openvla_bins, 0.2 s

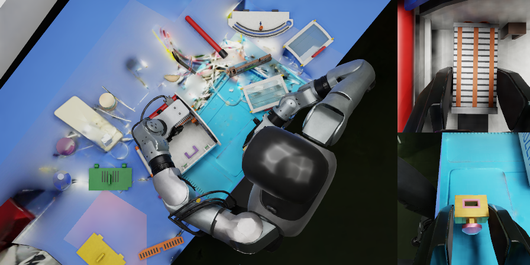R 146 47 1183, -58 72 39, -74 -66 12, 28. L -65 -30 1198, 40 -17 90, 63 76 -13, 38. Camera 1206, 0 -18 -98

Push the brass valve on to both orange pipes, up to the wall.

128 126 120 128 128 128 0 128 128 128 128 128 128 0
